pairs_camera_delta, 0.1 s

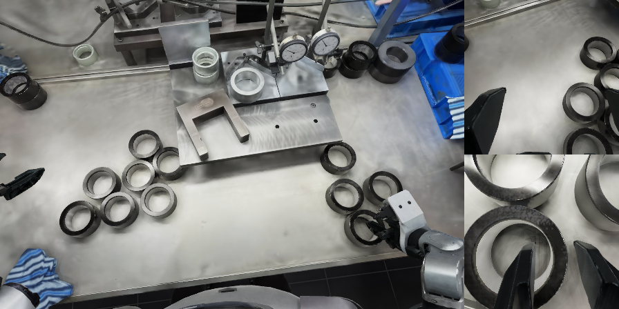R 317 146 614, -21 -10 97, 91 -37 16, 32. L -385 18 503, 31 -46 83, 93 32 -17, 81. Camera 645, 0 -39 -92

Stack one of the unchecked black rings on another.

R: position x=+0 y=+0 z=+8 rotation rx=+0.4 ry=+0.6 rz=-0.3 grip=-32
